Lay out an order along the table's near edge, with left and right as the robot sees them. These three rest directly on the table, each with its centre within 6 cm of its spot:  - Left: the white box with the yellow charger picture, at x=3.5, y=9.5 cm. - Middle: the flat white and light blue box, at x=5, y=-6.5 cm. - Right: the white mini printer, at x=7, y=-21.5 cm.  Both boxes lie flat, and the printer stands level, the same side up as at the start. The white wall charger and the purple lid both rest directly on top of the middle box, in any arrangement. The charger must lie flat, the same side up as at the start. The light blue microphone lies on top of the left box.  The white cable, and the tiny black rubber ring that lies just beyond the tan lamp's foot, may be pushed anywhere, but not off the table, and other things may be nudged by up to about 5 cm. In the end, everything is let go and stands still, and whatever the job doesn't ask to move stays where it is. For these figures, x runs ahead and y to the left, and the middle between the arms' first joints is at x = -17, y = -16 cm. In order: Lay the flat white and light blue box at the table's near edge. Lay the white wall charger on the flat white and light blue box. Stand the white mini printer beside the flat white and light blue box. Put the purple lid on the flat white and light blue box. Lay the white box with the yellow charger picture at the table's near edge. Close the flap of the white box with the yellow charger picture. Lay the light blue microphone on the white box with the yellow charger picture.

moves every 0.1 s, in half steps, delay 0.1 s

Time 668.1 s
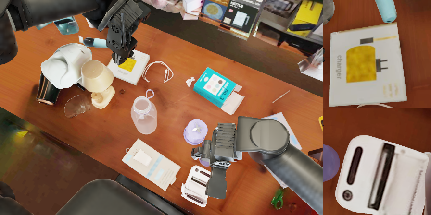C569 R539694275499600496402500519077e589609223 L461672357474597502584524451004e420588318

R500506497498500499460
R500502500500500500460
R500502497500500500460
R500502497500500500460
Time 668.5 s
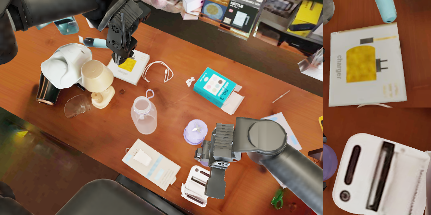C569 R539694275499600496402500519049e589610223 L461672357474597502584524451004e420588318

R500502497500500500460
R498480499
R497458500
R497448508
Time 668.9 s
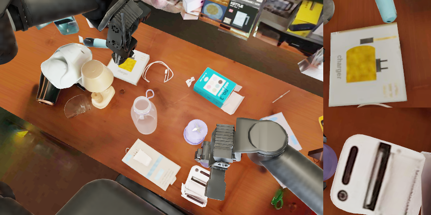C569 R539691274499600495402500519049e590609223 L461672357474597502584524451004e420588318

R499450509
R498470506
R499488504
R499496502
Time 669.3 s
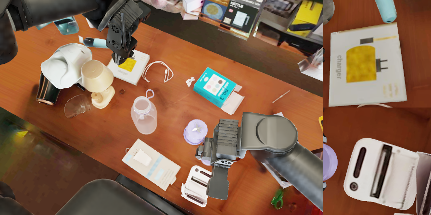C569 R538685275499600496402500519049e591606223 L461672357474597502584524451004e420588318

R499496502
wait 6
R482482494500492500490
R464466491500484500490
R426462486500474500490
